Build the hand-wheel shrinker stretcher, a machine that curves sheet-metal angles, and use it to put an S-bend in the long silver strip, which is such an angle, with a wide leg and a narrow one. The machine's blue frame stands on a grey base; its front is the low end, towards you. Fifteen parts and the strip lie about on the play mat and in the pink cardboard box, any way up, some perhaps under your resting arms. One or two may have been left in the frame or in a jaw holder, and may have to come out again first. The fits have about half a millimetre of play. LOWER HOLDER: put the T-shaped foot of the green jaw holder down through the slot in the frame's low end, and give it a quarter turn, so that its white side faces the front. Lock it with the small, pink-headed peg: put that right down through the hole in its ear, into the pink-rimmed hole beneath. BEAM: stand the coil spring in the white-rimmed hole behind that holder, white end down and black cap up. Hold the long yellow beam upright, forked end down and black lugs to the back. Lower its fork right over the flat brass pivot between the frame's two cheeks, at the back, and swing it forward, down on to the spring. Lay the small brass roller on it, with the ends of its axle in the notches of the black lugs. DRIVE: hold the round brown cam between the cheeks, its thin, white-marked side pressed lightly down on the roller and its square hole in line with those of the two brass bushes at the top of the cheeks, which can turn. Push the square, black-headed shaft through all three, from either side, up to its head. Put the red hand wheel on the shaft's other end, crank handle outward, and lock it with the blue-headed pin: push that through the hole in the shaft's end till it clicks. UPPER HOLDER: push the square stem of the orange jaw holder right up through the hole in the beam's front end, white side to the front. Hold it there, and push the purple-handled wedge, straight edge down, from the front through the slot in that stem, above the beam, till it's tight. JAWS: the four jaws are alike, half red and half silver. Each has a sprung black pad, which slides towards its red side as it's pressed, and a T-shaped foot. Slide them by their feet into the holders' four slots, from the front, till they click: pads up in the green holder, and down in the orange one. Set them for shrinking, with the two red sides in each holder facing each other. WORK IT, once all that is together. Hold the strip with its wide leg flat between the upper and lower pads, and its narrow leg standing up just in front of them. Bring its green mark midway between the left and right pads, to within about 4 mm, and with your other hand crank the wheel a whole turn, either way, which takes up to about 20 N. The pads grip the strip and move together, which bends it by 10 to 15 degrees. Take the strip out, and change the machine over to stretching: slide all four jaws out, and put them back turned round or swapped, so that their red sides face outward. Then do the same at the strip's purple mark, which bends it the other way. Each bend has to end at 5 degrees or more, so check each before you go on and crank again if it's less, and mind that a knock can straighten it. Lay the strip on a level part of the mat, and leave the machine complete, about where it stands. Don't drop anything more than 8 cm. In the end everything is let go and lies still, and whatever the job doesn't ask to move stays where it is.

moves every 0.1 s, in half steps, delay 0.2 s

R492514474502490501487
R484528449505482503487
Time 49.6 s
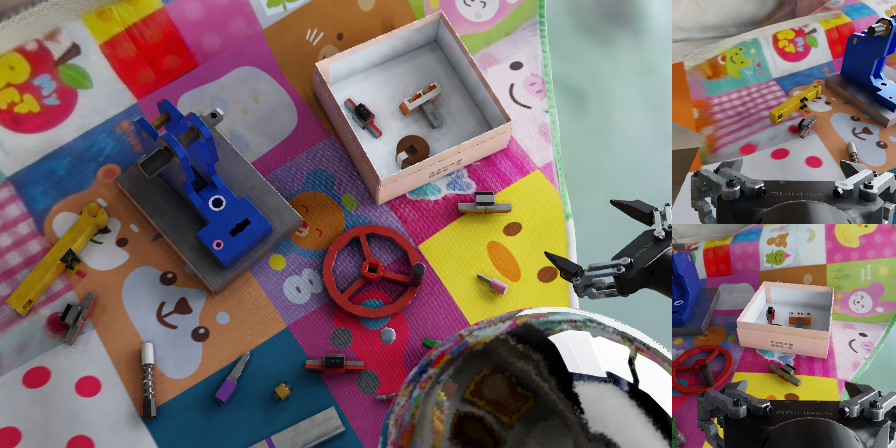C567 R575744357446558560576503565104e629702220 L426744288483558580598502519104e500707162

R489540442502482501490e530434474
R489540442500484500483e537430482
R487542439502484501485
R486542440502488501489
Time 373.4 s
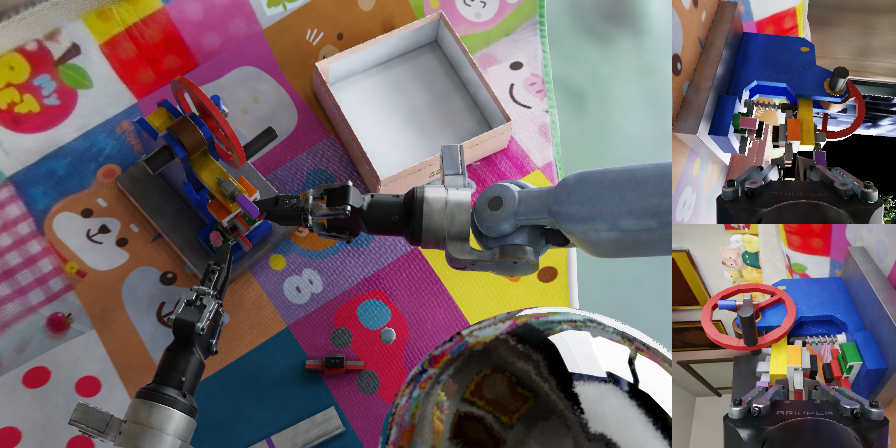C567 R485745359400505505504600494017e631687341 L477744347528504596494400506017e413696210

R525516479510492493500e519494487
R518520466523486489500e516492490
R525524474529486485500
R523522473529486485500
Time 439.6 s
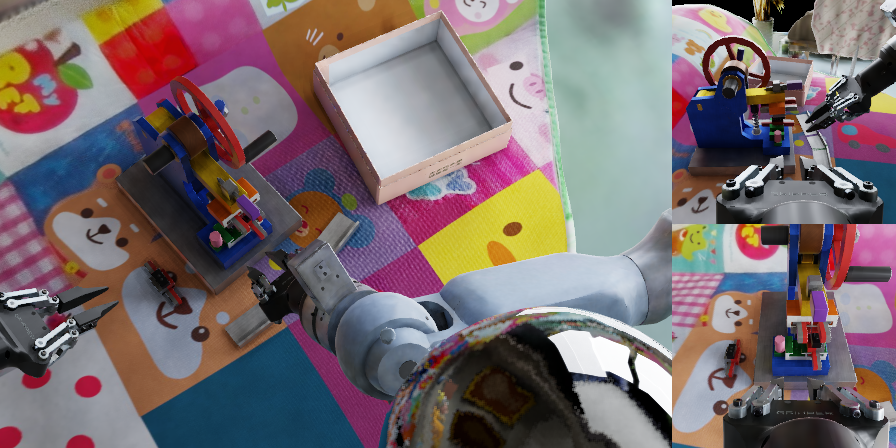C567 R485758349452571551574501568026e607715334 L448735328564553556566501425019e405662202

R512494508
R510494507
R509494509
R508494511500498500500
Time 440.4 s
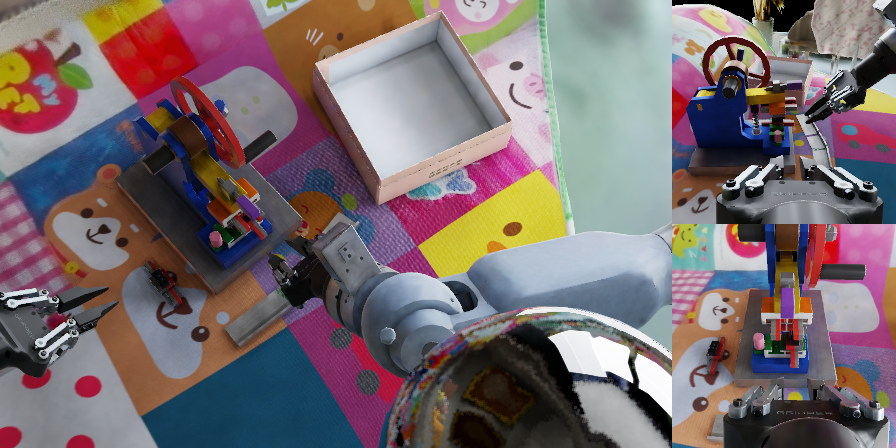C567 R490758352451571551572500569026e613709337 L448735328564553556566501425019e405662202

R499494497
R499494497
R498496499
R500496500
R500496500
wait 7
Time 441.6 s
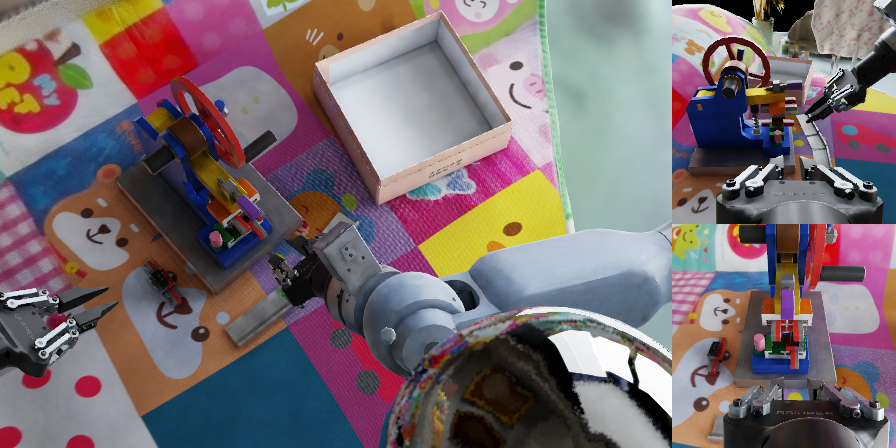C567 R490758352451571551572500569026e613709338 L448735328564553556566501425019e405662202

R490504513
R477508525
R481508522
R485510517
R483514517
R483514518503500499500
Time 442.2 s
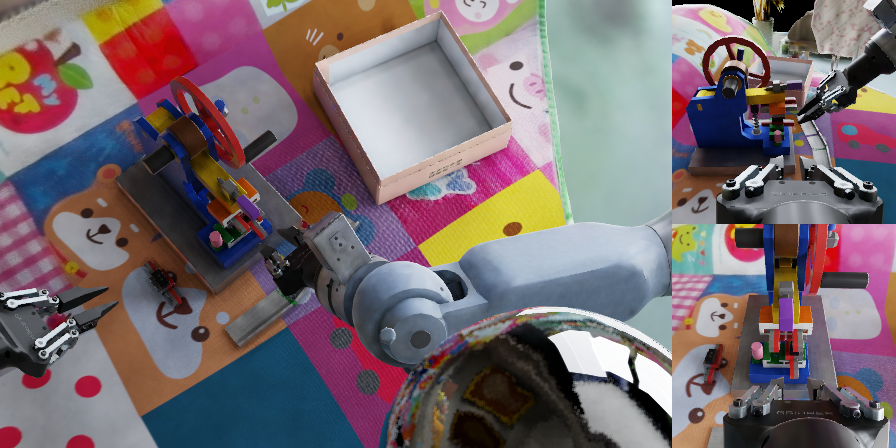C567 R487759355451571551572500569026e611709339 L448735328564553556566501425019e405662202

R490510513
R492510507e492490512
R492512507e494488513
R491512509
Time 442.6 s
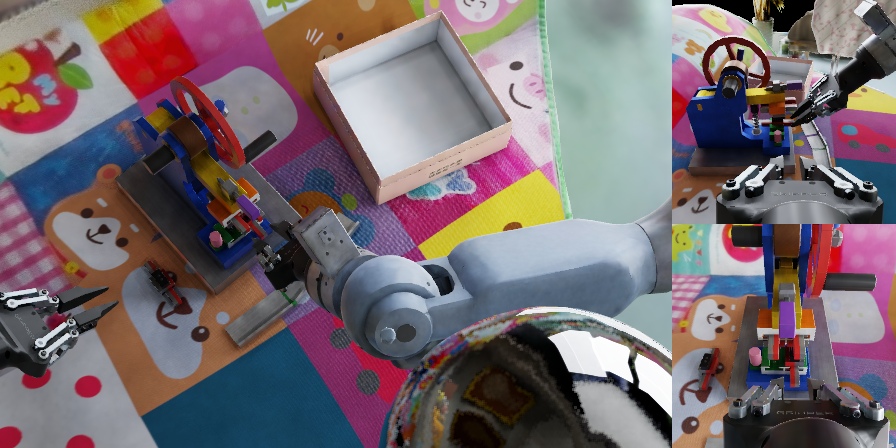C567 R484761358451570552572500569026e609709339 L448735328564553556566501425019e405662202

R493510506
R493508506
R493510506
R494508504
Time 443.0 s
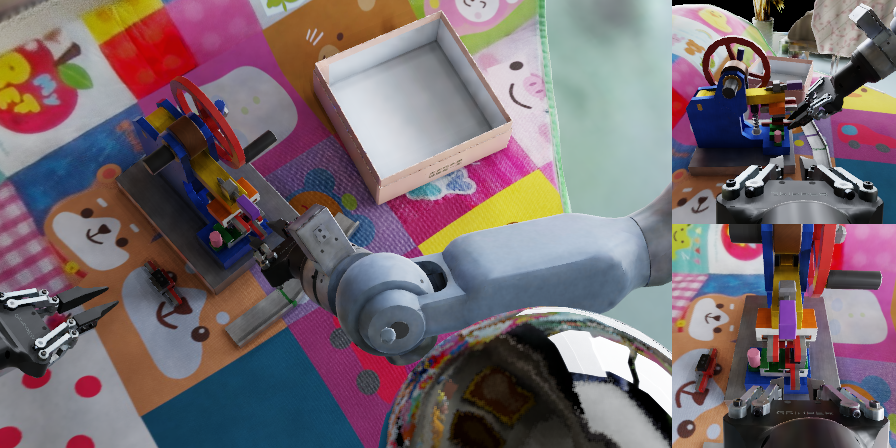C567 R483762359451571552572499569026e607708341 L448735328564553556566501425019e405662202

R496506503
R497502501
hold
R497502501500498500474
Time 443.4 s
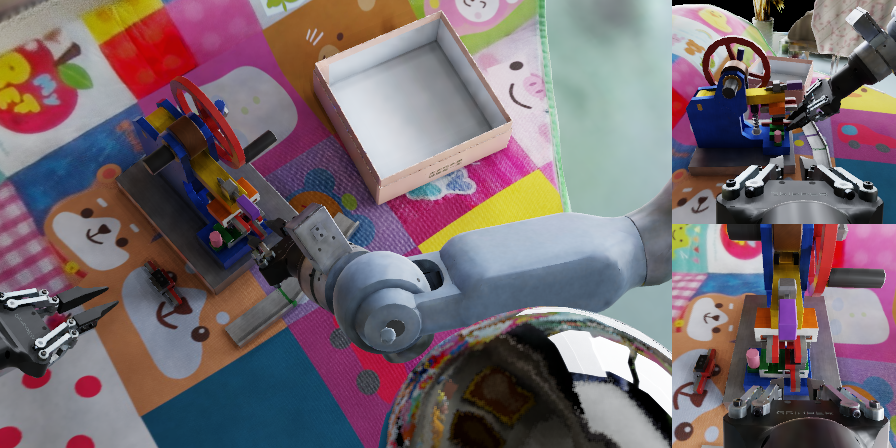C567 R483763360451571552572499569026e607708341 L448735328564553556566501425019e405662202

R497502501500498500474
R499502502500500500484
R500502500500500500491
R500502500500500500491
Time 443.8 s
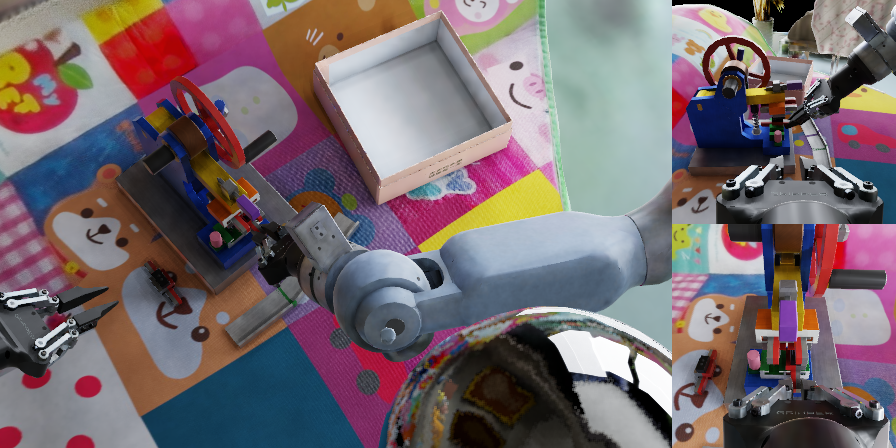C567 R482763360451570551572500569010e607708341 L448735328564553556566501425019e405662202

R500502500500500500491
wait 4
R504502497
R505502494
R510502489
R514502484
R519502478
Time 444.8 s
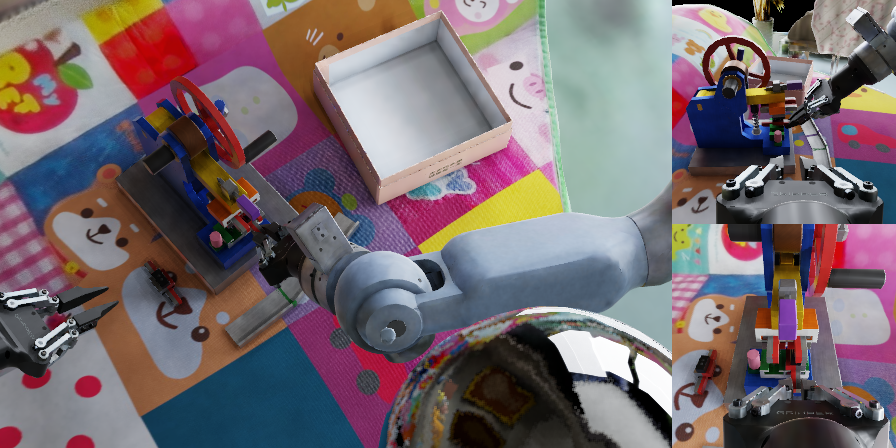C567 R483763360451570552572500569010e608708340 L448735328564553556566501425019e405662202

R523502475
R523502473
R523502475
R519502478
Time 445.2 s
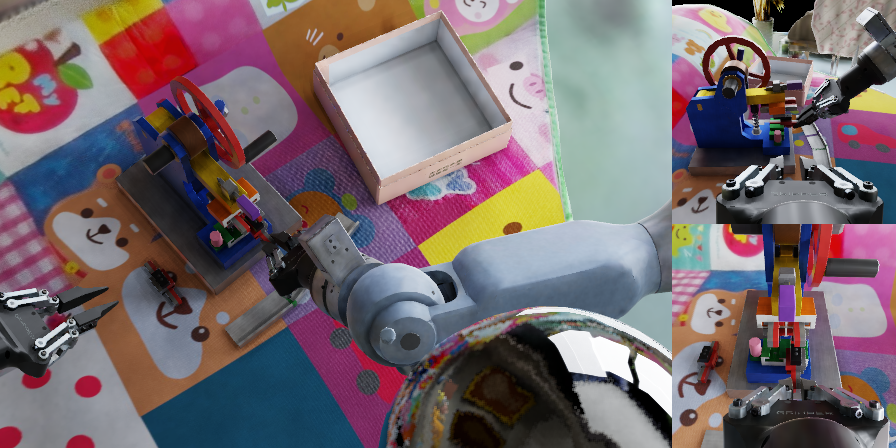C567 R487763356451570552572500569010e611708339 L448735328564553556566501425019e405662202

R512502484
R510502487
R510502487
R512502488
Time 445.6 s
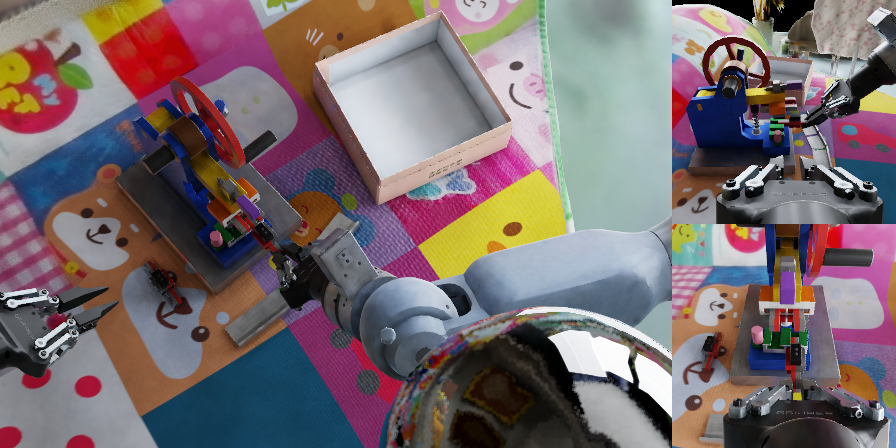C567 R489763353451570551572500569010e613708338 L448735328564553556566501425019e405662202

R512502488
R512502488
R509500491
R503498495
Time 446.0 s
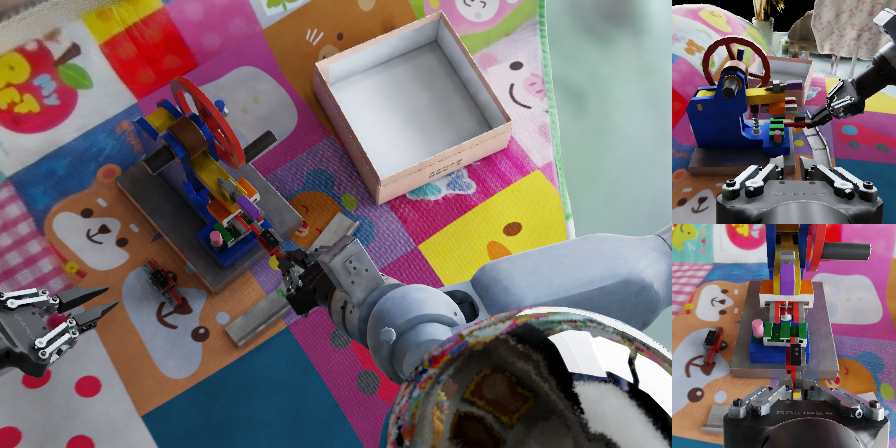C567 R491764351451571551572500569010e614708338 L448735328564553556566501425019e405662202

R500494500
R500494500
R498494499
R500496500
hold
R500496500
R500496500
R498496499
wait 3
R512486497497498505491
R527474495494494508491
R510484493
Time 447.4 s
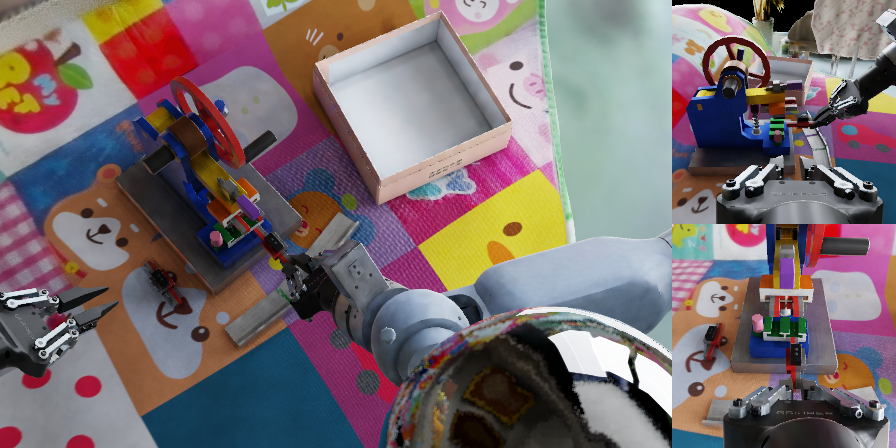C567 R492763350450570550572501570010e616707337 L448735328564553556566501425019e405662202

R483496490500500500491
R473504487501502498491
R482510492502502496491
R485510493
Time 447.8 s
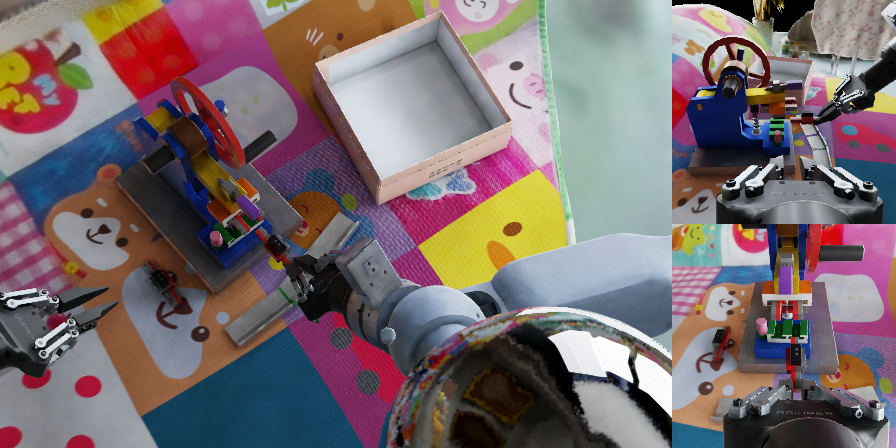C567 R492761348448570549571503570010e617706337 L448735328564553556566501425019e405662202

R487508494
R490506498501502498491e483520490
R490506498e483522490
R488506497501502498491
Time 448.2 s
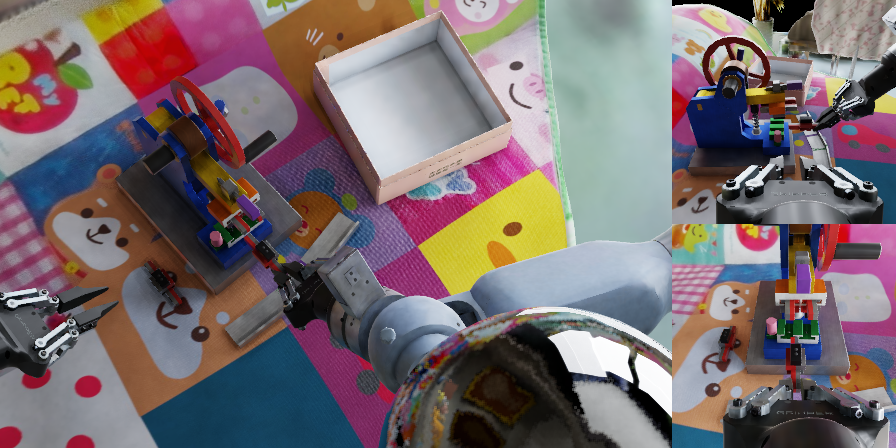C567 R489762347449570550571502570010e613710337 L448735328564553556566501425019e405662202

R491504500
R496502500
hold
hold
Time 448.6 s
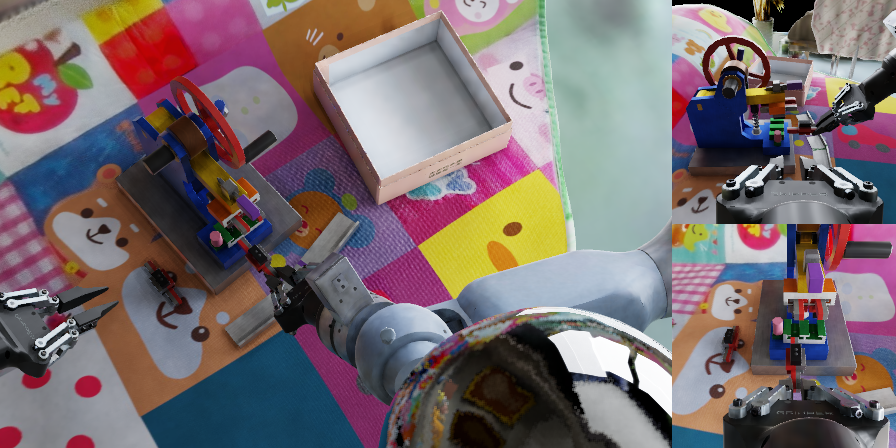C567 R487763346450570550572501569010e610712336 L448735328564553556566501425019e405662202

hold
R499500502501504498491
R496500503500506500491
R491500500
R496500505
R495500506
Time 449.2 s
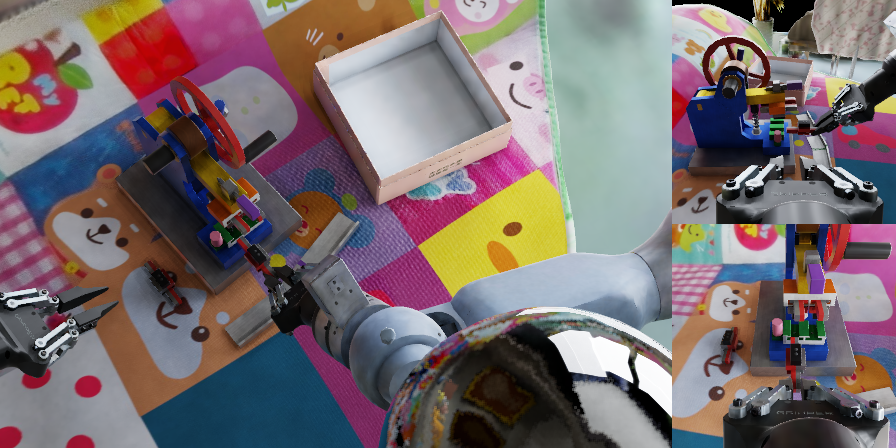C567 R487763346451570552574501568010e609713335 L448735328564553556566501425019e405662202

R493500510
R490498511e494508495
R489498508e494510493
R493500506
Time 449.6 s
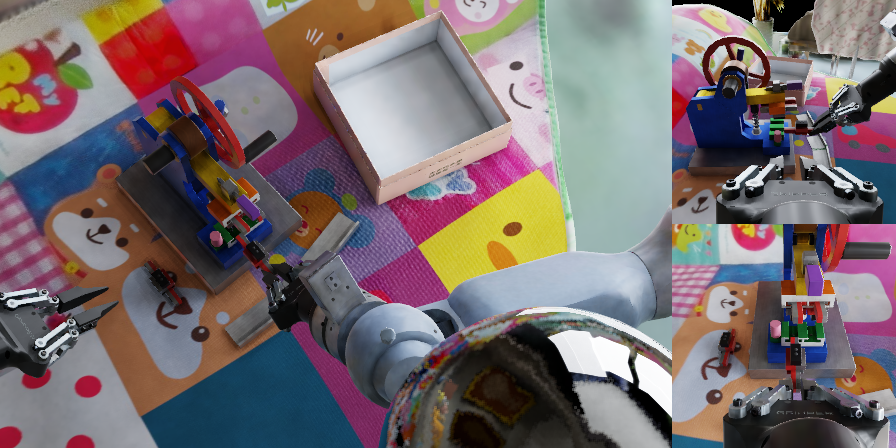C567 R486763348452570552574501568010e608714335 L448735328564553556566501425019e405662202

R496500503
hold
hold
R492500507
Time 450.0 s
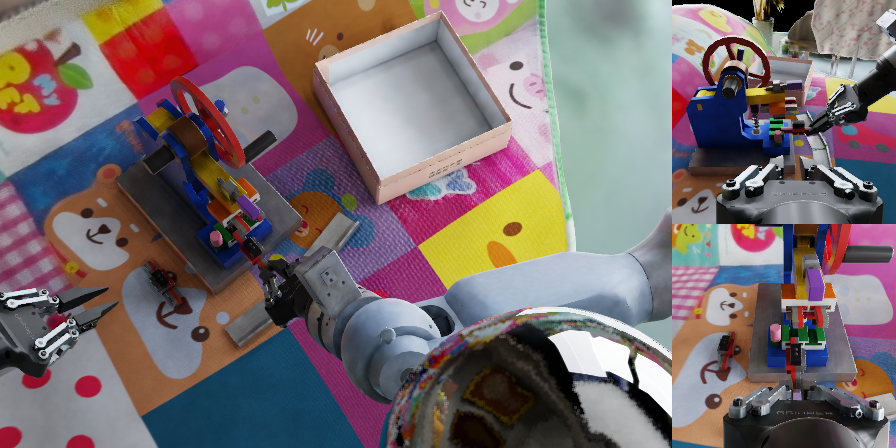C567 R485763348452570552574501567010e607714335 L448735328564553556566501425019e405662202

R488502512
R487502514
R491500509
R492500507
R492502507
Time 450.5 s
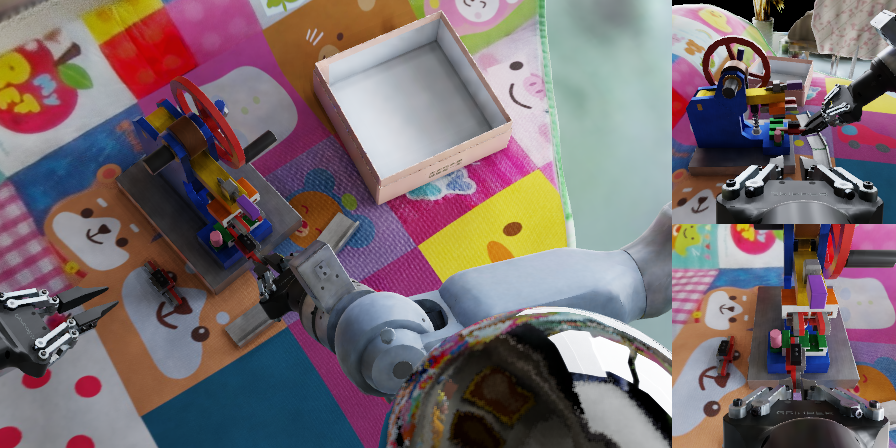C567 R483763350451570552574501567010e606714335 L448735328564553556566501425019e405662202

R491504509
R491504509
R494504508
R496502505
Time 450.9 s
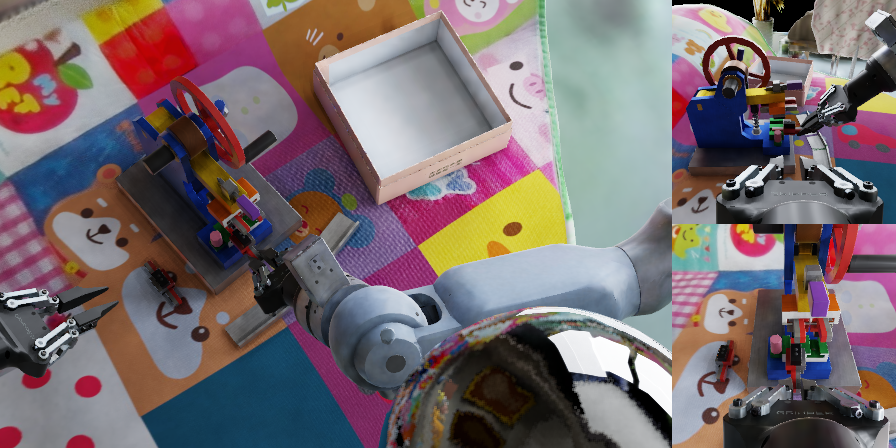C567 R482763352451570552574501567010e605714336 L448735328564553556566501425019e405662202

hold
hold
hold
hold
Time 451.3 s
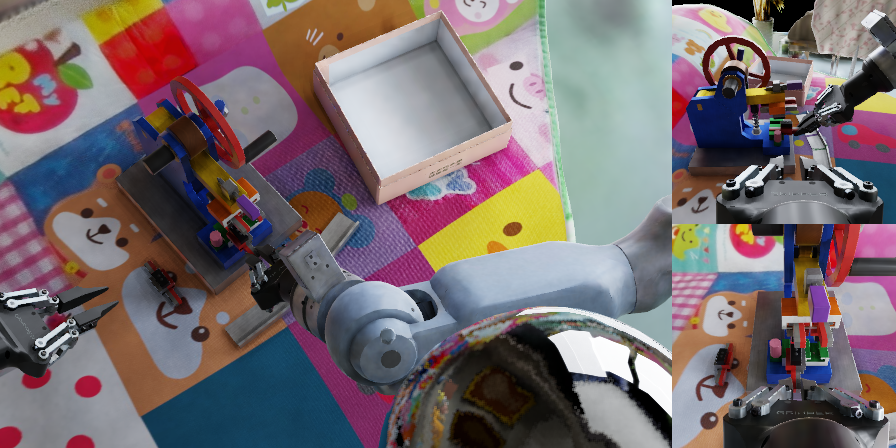C567 R481763353451570552574501567010e604714336 L448735328564553556566501425019e405662202

R495502506
R490502511
R492502512
R494500508
R494500508
R491500509
